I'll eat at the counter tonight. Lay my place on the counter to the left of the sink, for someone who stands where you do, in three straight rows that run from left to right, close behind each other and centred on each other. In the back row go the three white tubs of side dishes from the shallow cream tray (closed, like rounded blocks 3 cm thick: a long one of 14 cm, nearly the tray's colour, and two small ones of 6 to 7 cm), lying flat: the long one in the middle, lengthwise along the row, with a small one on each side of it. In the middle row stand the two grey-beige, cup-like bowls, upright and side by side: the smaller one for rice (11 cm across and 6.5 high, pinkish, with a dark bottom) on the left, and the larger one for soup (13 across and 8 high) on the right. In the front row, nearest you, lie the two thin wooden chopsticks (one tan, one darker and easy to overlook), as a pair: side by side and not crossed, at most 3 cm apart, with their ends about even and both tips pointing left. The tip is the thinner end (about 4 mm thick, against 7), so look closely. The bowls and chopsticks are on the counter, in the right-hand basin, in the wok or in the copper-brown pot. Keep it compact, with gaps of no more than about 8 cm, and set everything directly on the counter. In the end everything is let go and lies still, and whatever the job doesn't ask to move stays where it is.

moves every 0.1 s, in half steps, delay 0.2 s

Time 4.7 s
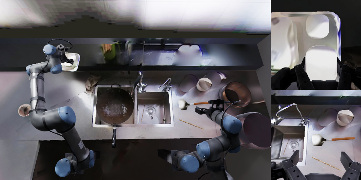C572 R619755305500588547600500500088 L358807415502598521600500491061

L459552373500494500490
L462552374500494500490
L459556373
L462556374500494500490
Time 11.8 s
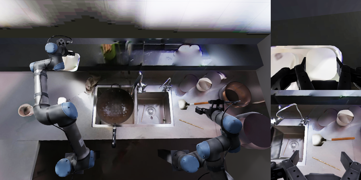C572 R619755305500588547600500500088 L359808438504591540600500491061

hold
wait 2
L510502472
L520504445500498500490
L538506400500496500490
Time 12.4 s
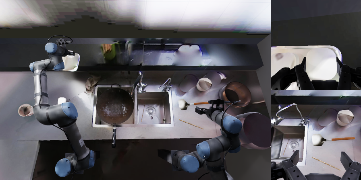C572 R619755305500588547600500500088 L359808438504591540600500491061

L547506380
L555508361500494500490
L553506363
L553508361500494500490
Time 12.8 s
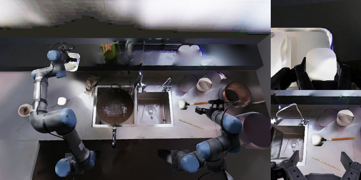C572 R619755305500588547600500500088 L366809420503591540600500493061

L553508363
L553510361500496500490
L553510361500496500490
L553510361500494500490
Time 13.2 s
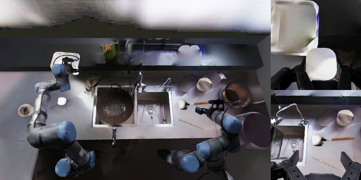C572 R619755305500588547600500500088 L375811395502591540600500496061

L553508361
L553508361500496500490
L553510361500496500490
L552530369500494500490
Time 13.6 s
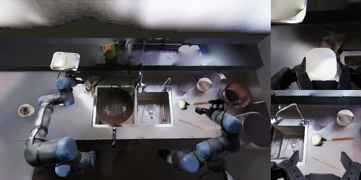C572 R619755305500588547600500500088 L386812367500591540600500499061

L548550374
L535592408
L523618438500498500490
L511644476
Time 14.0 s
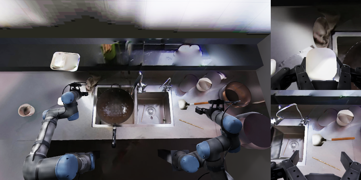C572 R619755305500588547600500500088 L394818347499591540600500501061

L504648487
L500622498
L500594498
L500558500
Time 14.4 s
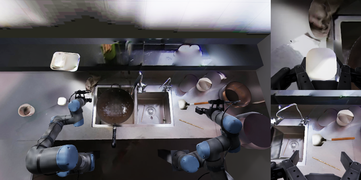C572 R619755305500588547600500500088 L396842341499591541600500502061

L500546498
L500522498500500500516
L500512498500500500516
L500502498500500500516
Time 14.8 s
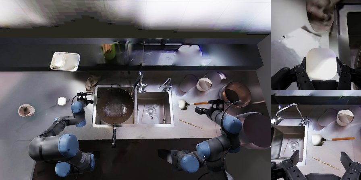C572 R619755305500588547600500500088 L396853341499591541600500502061

L500504498500500500512
hold
hold
hold
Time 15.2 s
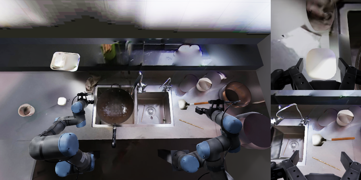C572 R619755305500588547600500500088 L396853341499591541600500502077

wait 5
R495528497490488499500 L495472495
R489556494480476499500 L492444489
R482602488465456495465 L466426527
R478626487458444492465 L441430569500502500500
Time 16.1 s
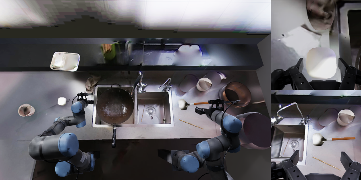C572 R618759305497591542600500507088 L395850340499591541600500502077

R478644485454436486467 L418438607500502500511
R478644485453436483484 L416442607500504500511
R478642485454438476500 L417446609500502500511
R478642485456438474500 L417446609
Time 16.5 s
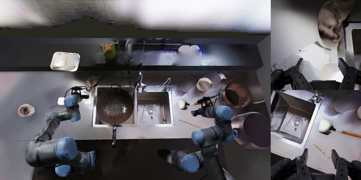C572 R614782303494599515591500542053 L383838355499591540600500501087

R478642485461436469500 L417446611500502500500
R480642485465436465500 L417448611
R480640487468436462500 L417446611
R482636488472440460500 L417448609500502500500
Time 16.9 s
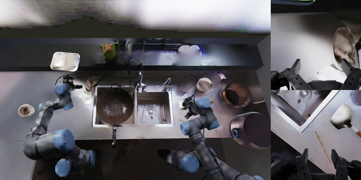C572 R610805300508599492571500571053 L370830372500591540600500500088

R485608492479452469500 L417446609
R489582494486464474500 L417448609500504500500
R495540497494482487500 L417446611
R497518496497492494500 L417448611
